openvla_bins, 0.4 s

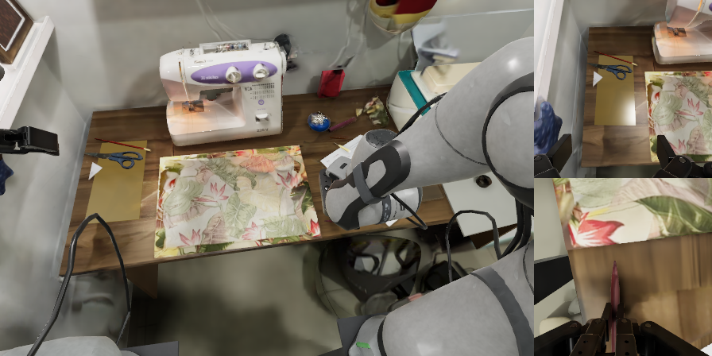R 223 121 887, -2 56 83, -1 -83 56, 9. L -405 -45 522, -7 8 99, 99 -8 7, 88. Camera 817, 3 -55 -84

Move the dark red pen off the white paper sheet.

127 128 128 128 128 128 0 128 128 128 128 128 128 255
